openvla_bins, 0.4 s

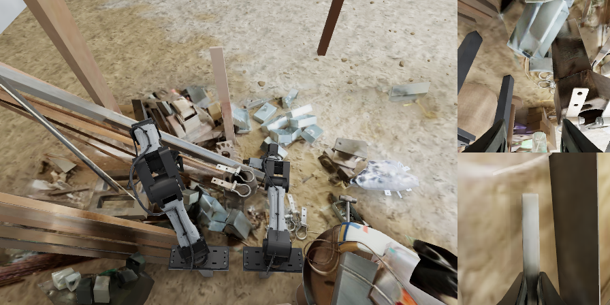R 190 84 1454, -20 17 96, 11 -98 19, 11. L -197 86 963, 38 63 68, 39 -77 50, 40. Camera 1298, -2 -55 -83

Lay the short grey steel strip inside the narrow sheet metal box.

128 128 128 127 128 128 62 128 128 128 128 128 128 105
